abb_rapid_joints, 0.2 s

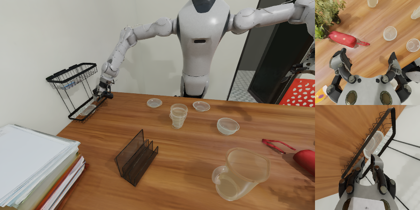R joints -73 -8 53 -78 -67 -13 27, 407 -666 79, 51 -38 -78, 59 -51 63, 16. L joints 60 9 -59 -104 -2 -24 -39, 435 413 302, 52 -33 -79, -54 -84 0, 113. Camera 1023 -32 565, -78 -22 -58, -25 97 -4
T_ROB_R: MoveAbsJ [-73.5,-8.5,53.2,-78.0,-67.4,-13.0,27.3], vmax, fine, tool0;
T_ROB_R: g_MoveTo 16.0;
T_ROB_L: MoveAbsJ [59.5,8.9,-59.1,-103.6,-2.0,-24.2,-39.3], vmax, fine, tool0;
T_ROB_L: g_MoveTo 113.0;

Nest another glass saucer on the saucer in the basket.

T_ROB_R: MoveAbsJ [-78.5,1.3,51.7,-87.4,-61.0,-7.5,27.1], vmax, fine, tool0;
T_ROB_R: g_MoveTo 23.5;
T_ROB_L: g_MoveTo 113.5;
